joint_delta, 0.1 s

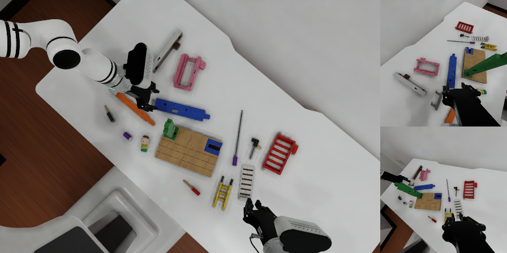R joints 62 54 -14 95 -138 -8 73, 347 -217 170, 28 40 -87, 49 -84 -22, 21. L joints -47 -76 -18 -69 73 -28 34, 376 190 90, 21 -34 -92, -78 -62 5, 49. Camera 319 -14 843, 9 9 -99, 68 -73 0

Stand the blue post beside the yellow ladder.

R392486602524493566446499 L500445473579486461608505
